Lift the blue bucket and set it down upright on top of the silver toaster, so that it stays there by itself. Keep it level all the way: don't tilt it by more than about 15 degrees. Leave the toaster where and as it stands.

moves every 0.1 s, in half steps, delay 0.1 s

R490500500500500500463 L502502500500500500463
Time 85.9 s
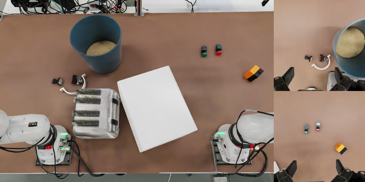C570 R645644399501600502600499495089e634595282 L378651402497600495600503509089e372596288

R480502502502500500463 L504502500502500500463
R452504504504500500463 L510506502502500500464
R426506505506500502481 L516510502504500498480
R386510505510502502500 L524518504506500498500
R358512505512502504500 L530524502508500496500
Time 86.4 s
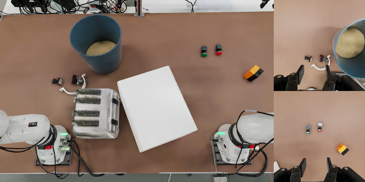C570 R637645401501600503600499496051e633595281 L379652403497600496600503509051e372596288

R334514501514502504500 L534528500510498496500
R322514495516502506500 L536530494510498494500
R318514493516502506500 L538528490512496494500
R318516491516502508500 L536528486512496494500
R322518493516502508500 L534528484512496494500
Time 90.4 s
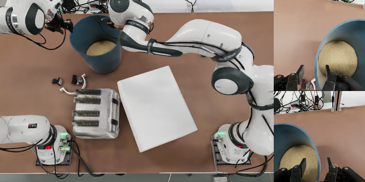C570 R471690410490588547599511502051e581634317 L397689405508596528599489507051e375594272

L500502506
L500502506
L500502506
L500502506
L500502506
L500502506
L500500506
L500500504
L500498504
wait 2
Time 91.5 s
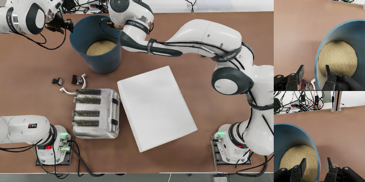C570 R471690410490588547599511502051e581634317 L398689405509596528599489507051e375594273

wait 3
R502504498 L500506498
R504510498 L502510498
R504526498 L504526498
R502542498 L508542498
R500560500 L510560498
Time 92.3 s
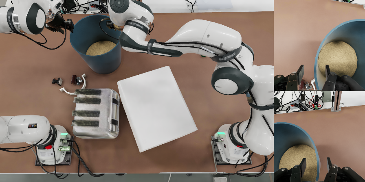C570 R471691410490588547599510502051e581634317 L398690406509596527599489508051e375594274

R494572504 L512576496
R492574506 L512576494
R490572508 L512572492
R490556508 L510554492
R490540508 L508536490
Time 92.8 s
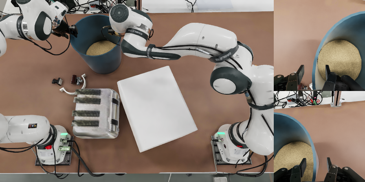C570 R471703409491588546600509502051e581635318 L399703407510596527599488507051e375595280

R492522508 L504518490
R492510508 L504506490
R492504506502502504460 L502500490504498502460
R494502506502502504460 L502498490504498502460
R494502506502502504460 L502498488502498502460
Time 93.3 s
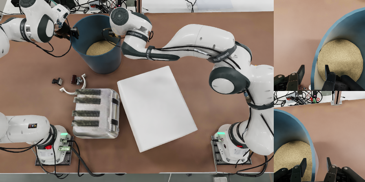C570 R471705409491588546600509502041e580636318 L400705407510596527599488507041e375595282

R494502506502500504467 L502498486502498502466
R496502506502500502484 L500498488502498502482
R500504508502502502488 L500498488502498502488
R502500508502502502488 L500494488502498502488
R502496506502502502488 L500490486502498502488
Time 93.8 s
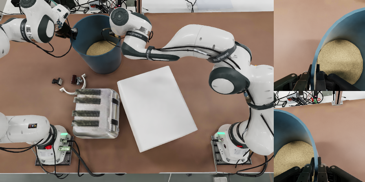C570 R470705409490588546599510502011e580636318 L400705407510596527599488507011e375595282

R502486506 L500480486
R504474506 L502470486
R504464504 L504458484
R506452504 L504446484
R508442502 L506436482
R508432502 L508426484
R508428500 L506422488
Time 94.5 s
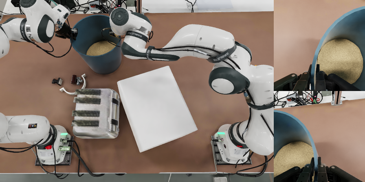C570 R470705409491588546600510501011e580636318 L400705406510596526599488506011e375595281

R508426500 L506420494506496502490
R506426500 L506420496506496502490
R506426500 L506420498508496502490
R506426500 L504420502508496502490
R506426500 L504420502508496500490
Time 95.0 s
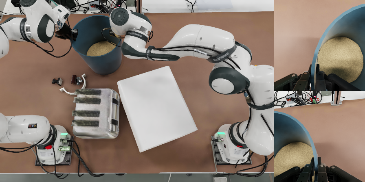C570 R471705409491588546600510501011e580636318 L401705404510597524599488506011e375595281

R506426500 L504420502508496500490
R504426500 L502420506510496500490
R500426502 L500422512512496500490
R500430504504496504490 L498426516514496500490
R498442504504496504490 L496438518512496500490
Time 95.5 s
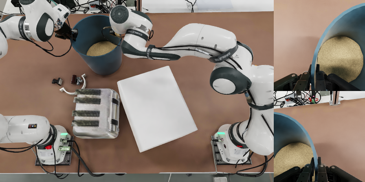C570 R472702408492589546600509500011e581635317 L402702403509597523599489507011e375595278

R496462504 L496456516510498500490
R496486502 L496480512
R496508500 L496502510
R496520498 L496514508
R496522498 L496516508
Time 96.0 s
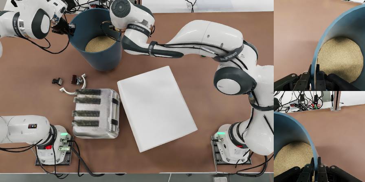C570 R472693409490587548599511501011e582632316 L402693404509596528599489507011e376594273

R496518500 L496514510
R496514502 L496508510
R496508504 L496502512
R496500504 L496496512
R496496504 L496492512
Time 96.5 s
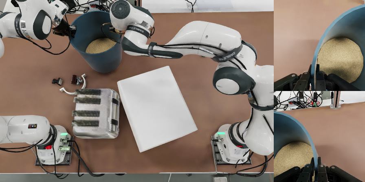C570 R472696409490588546599510501011e582632317 L402696403509596527599489507011e375594275

R496496504 L494490510
R496496502 L496490508
R500500500 L500500500
hold
L498510500
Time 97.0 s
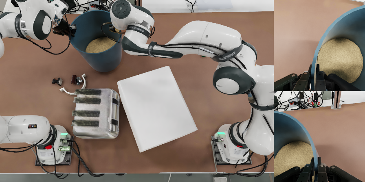C570 R472696409490588547599511502011e582632317 L402696404509596528599488508011e375594275

L498520500
L496530500
R500510500 L498530498
R498518500 L496536496
R496524500 L496532494
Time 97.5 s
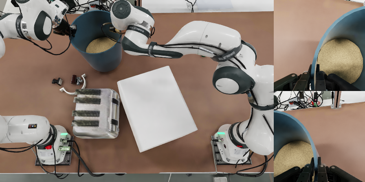C570 R472698409490588546599511502011e582633317 L402698405510595529599488508011e375595276

R494528500 L496526492
R494530502 L496518492
R496522502 L496520494
R496514502 L496524496
R498508502 L498528496
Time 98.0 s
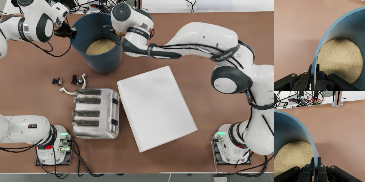C570 R471701409489588545599511502011e582634318 L401701405509596528599488508011e375595278

R500504502 L496534498
L496528498
R500494502 L496524496
R500490500 L496518496
R500484500 L496510494
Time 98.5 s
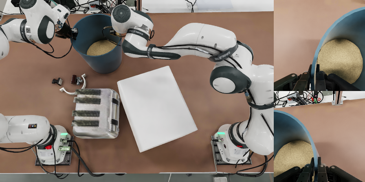C570 R471704410489589545599511502011e581635318 L401704406510596528599487508011e375595280

R496480500 L500506494
R494470498506504500490 L504494494
R492460498506504500490 L508484492
R490448496508504500490 L512472492500504504490
R488438494508504500490 L516460488
R486432490506504500490 L520454484
R488428486506502500490 L520450478
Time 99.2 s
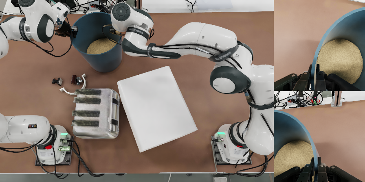C570 R471700411490588546599511501011e581635318 L401700408510595530599488508011e375595279

R490428482 L522450474496502504490
R492428480 L522452470494502504490
R492432478 L522456470494502504490
R494436478 L522462470494502502490
R494446478 L522472472494502502490
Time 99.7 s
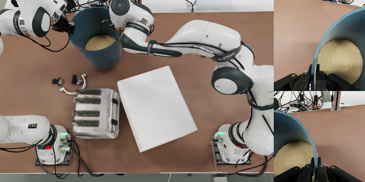C570 R472692411490587548599511501011e581634317 L401692407509595530599488508011e375595275

R494456480 L522482472494502502490
R494466480 L522492474494502502490
R494472482 L522500474494502502490
R496476482 L522502476494502502490
R496476482 L522504476494502502490
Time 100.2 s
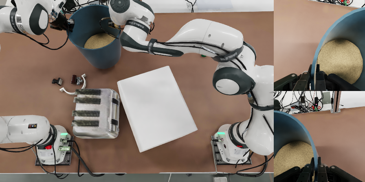C570 R472689410490587548599511501011e582632316 L401688407509595530599488508011e375594273

R496476482 L522502476494502502490
R496476482 L522502476494502502490
R494478484 L522502478494504502490
R492480488 L520502482
R490484492 L516504488
R486486496 L514504494
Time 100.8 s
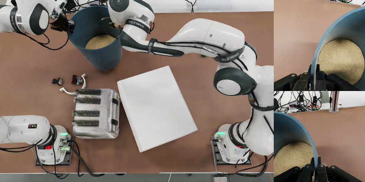C570 R473687408492588547600509500011e582631315 L403688404508596528599489508011e376594272

R484488498 L512504498
R484490498 L512504498
R484490498 L512504498
R484484498 L512498498
R486480496 L510494498
R488466496 L510480496
R490452494 L510466496
R494434488 L510448492
R494418484504500504490 L510434488
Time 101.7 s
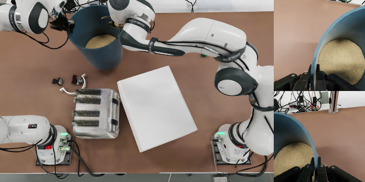C570 R473685408492588547600509500011e582630315 L403686404508596528599490508011e376594271

R494404468504502504490 L508420474
R492398454 L504414462500506498490
R491396430502504502490 L500412444500508498490
R489400414502506502490 L499416430500508496490
R487408398502508504490 L493424420498510496490
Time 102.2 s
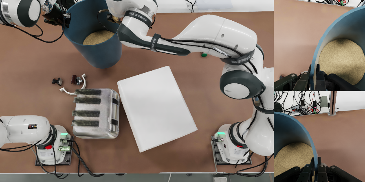C570 R474669401493588548600509499011e583626310 L404670398506596528599491507012e376595262

R481416390502510506490 L493434414498512494490
R479432390502512506490 L491452418498514494490
R481448396502512506490 L491468422500514492490
R485462414502510506490 L492484438500514492490
R483472418504510506490 L490494442500514492490
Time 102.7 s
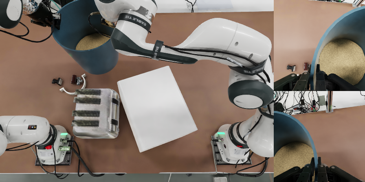C570 R472655380495588547600508495011e583619302 L402655380506596527600493503012e375598244

R481476420504510504490 L488496444500514492490
R481478428504510504490 L486498452502514492490
R477480424506510504490 L482500448502514492490
R473482422506510504490 L476502446502514492490
R473484430506510504490 L476504452502512492490
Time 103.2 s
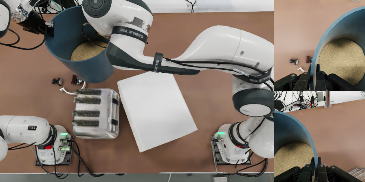C570 R469653366496589546599508491011e583617296 L399653368507596526600493499012e373602233

R469484428508512504490 L476506448502512490490
R469486426508512504490 L476506448504512490490
R469486436510512502490 L482506454504512490490
R469488434510512502490 L484504450504512492490
R467490434508512502490 L488504448504512492490
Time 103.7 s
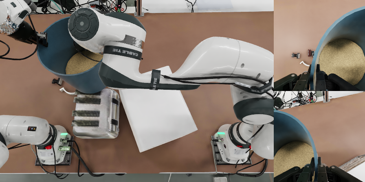C570 R465653348498589546599509488011e580617291 L395653355509596525600493494012e370609221

R464492442508512504490 L492506454504512492490
R462494440508512504490 L498506450504514492490
R467496436510512504490 L506506446504514492490
R470496442510512504490 L512504450504514492490
R477496436510512506490 L518504446504514492490
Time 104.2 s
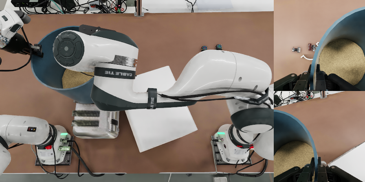C570 R463652332501589546598507483011e577619285 L393653342510596525599492491012e368618211

R483496434510512506490 L524504444504516492490
R486496448510512506490 L526504458504514492490
R494498446510510506490 L532506456504516492490
R500498442512510506490 L536506454504516492490
R508500442512510506490 L540508454504516492490
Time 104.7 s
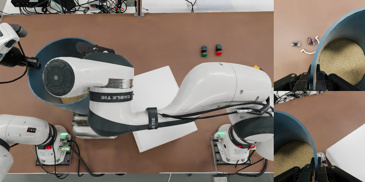C570 R462653317503589545597508479011e576619280 L393654329510597524599493488012e365629202

R516500442512510504490 L546508454504516492490
R522500448512510504490 L550510458502516490490
R524500456512508504490 L550510464502514490490
R524504466510508504490 L548512472502512492490
R524506474510508504490 L546514478502512492490
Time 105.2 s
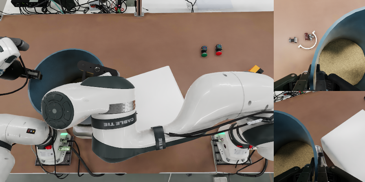C570 R465655303504589546597508475011e578616276 L396656318512596524598492483012e362639197

R520510484510508504490 L542516488502510492490
R516514490508508504490 L538518492502510492490
R510518502508506506490 L532522502502510494490
R506520510508506506490 L530522508502508494490
R504520516508504506490 L528522512502508494490
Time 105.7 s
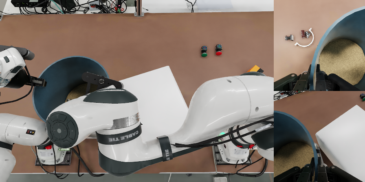C570 R468659296506588546596508473011e581613275 L399660312512596524598492481012e359645194

R504518522508504506490 L526522516502506492490
R504516524506504506490 L526520518502506492490
R504514526506504506490 L526520520502506492490
R504520528506504504490 L526526522502506492490e490494504
R504528526506506504490 L526532524502506492490e488494504
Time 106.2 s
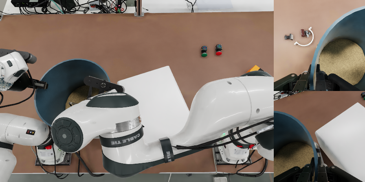C570 R468661295505588547596509474011e583612275 L399662311512596524598492481012e359648193

R504536526506506504490 L526540524500506492490
R504544526506506504490 L524548524500506494490
R502544526504506502490 L522548524498506494490
R502550524504506502490 L520556524498506494490
R502556524504506500490 L518562524498506494490
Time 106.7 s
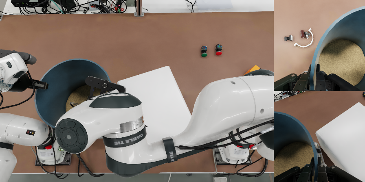C570 R468661296503588548596511475011e585611275 L400662311513596526598492480012e358650192

R502562524504508500490 L516568526496506494490
R502566524504506500490 L514572526496506494490
R502570524504506498490 L514576526494506496490
R502576524504506498490 L512580526492506496490e480494506
R502576524504506498490 L512580526492504496490e480492506
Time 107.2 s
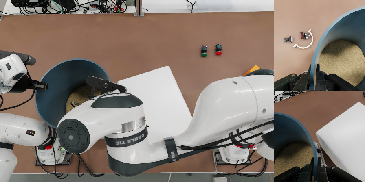C570 R468661296502588548596512474011e586610275 L400662311514595528598492479011e357652192

R500576524502506496490 L510580526492504496490
R500576524502506496490 L508580526490504496490
R500576524502506496490 L506580528490504496490
R500576524502506496490 L506580528488504496490
R500576524502506496490 L506580528488504498490
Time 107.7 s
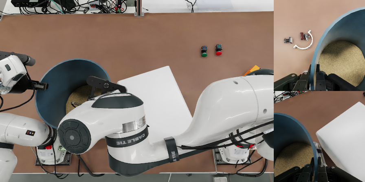C570 R468661296502588548596513474011e586610275 L400662311515595529597491479011e356653192

R500576524502506496490 L506580528488504498490
R500576524502504494490 L506580528488504498490
R500576524502504494490 L506580528488504498490
R500576524502504494490 L506580528488504498490
R500576524502504494490 L506580528488504498490
R500576524502504494490 L506580528488504498490
R504562522502504494490 L502566528488504498490
R508550522502504494490 L498550530488504498490
R508548522502504494540 L500546530488504498540
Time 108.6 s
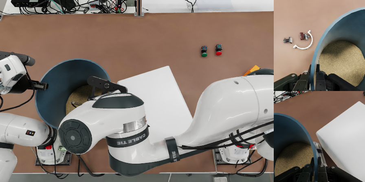C570 R468661296501587548596513474011e586610275 L400662311515595529597491479011e356653192

R508544522502504494540 L500544530488504498540
R508538518502504494540 L498538526490504498540
R508536514502504492529 L494538518486506500529
R508526502502504492515 L490526508484506502517
R506516494502504490500 L488514500484506502500
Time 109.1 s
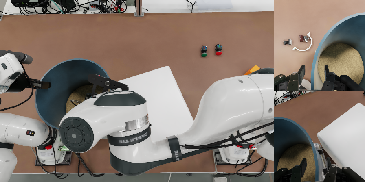C570 R469658297500587549595515473050e587609274 L400660313517593532597490480049e356653192

R510498482502504488500 L482496486482506504500
R512482472502502488500 L478482478480506504500e486452520
R514474462500502486500 L474472472480508504500e484450520
R514472460500502486500 L472468472480508504500
R514484464500502486500 L476478478480508504500
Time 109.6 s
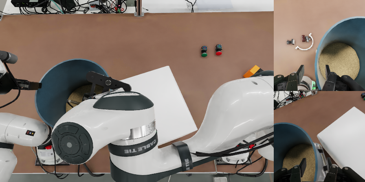C570 R471646292499587549595517472051e588609272 L396648307517593534598490480051e355653192

R510498470500502486500 L480486484478508504500
R502520480500500486500 L488504498478510504500
R498536488500500486500 L492518508476510504500
R492552496500502486500 L498534518476510506500
R490560502502502484500 L502544524476510506500
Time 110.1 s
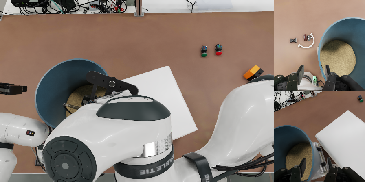C570 R475634286498587549595517473051e588609270 L392638300517592535598489481051e354653192

R488564504502502484500 L506548528476510506500
R488566502502502484500 L506550528478510506500
R486566502500502484500 L506548528478510506500
R486566502500502486500 L506548528478510506500
R484562502500502488500 L506546528480510504500
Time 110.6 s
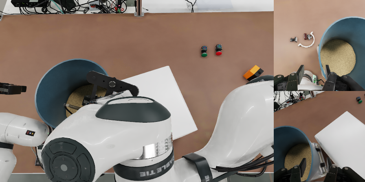C570 R476635287500587549595516472051e587609269 L392638300517593533598489481051e354651193

R484552502500500490500 L504540524482508504500
R490538500500500492500 L502526518490506502500
R494520498 L502512512
R500504498 L500500506
R504494498 L500496502
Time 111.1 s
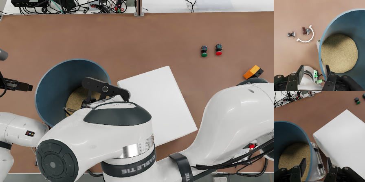C570 R473643287505587549595511472051e582613269 L393644303516596522597489478051e353644196

R506492500 L498496498
R504494500 L498496498
R506498502 L498498496
R506500502 L498498496
R506500502 L498500496
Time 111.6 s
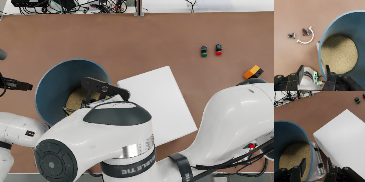C570 R473642286505587549595511472051e582613269 L393643303516596524597489477051e353645195

R506500502
R506500502 L498504500
R506500502 L500506502
R506500502 L500506502
R504500502
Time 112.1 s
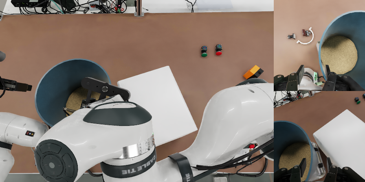C570 R473642286505587549595511472051e582613269 L392643303517595525597489477051e353646195

hold
hold
hold
R498502504
R498502504
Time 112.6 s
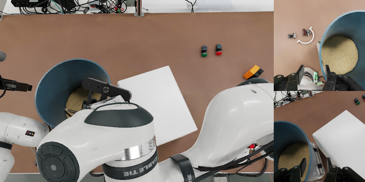C570 R474642286505587550595510472051e583612269 L392644303516596525597489478051e353646195

R496500502
hold
R496500498
R496500498
R496500498
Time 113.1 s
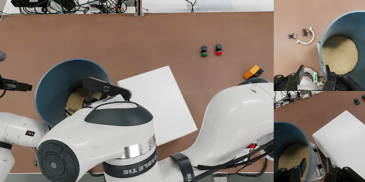C570 R474642287505587550595511472051e583612269 L392644303516596525597489478051e353646195

hold
hold
hold
hold
hold
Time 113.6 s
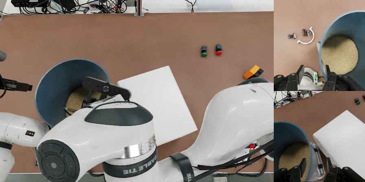C570 R474642287505587550595511472051e583612269 L392644303516596525597489478051e353646195

hold
hold
hold
hold
hold
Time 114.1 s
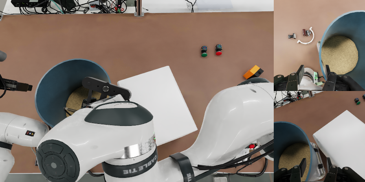C570 R474642287505587550595511472051e583612269 L392644303516596525597489478051e353646195

hold
hold
hold
hold
hold
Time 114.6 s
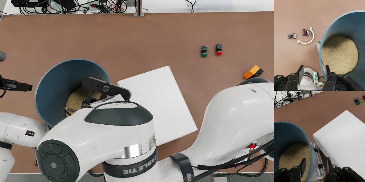C570 R474642287505587550595511472051e583612269 L392644303516596525597489478051e353646195

done
